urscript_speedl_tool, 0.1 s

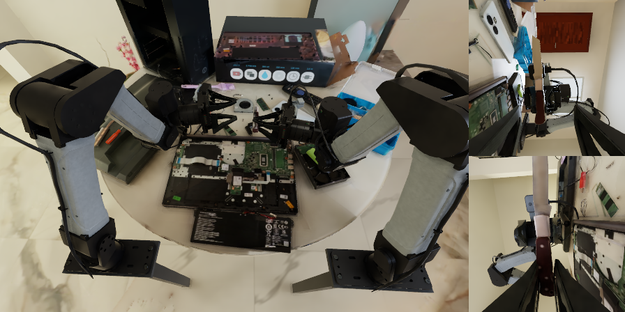R 54 431 407, -95 4 31, 2 100 -6, 19. L -18 419 446, 99 0 14, 0 -100 0, 61. Camera 556, -2 82 57, 100 3 0

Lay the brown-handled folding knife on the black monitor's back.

speedl(in_tool([-0.001, -0.003, 0.003, 0.00, 0.00, 0.00]), a=5) # right
rq_move(255) # right
speedl(in_tool([0.000, 0.000, 0.000, 0.00, 0.00, 0.00]), a=5) # left
rq_move(100) # left
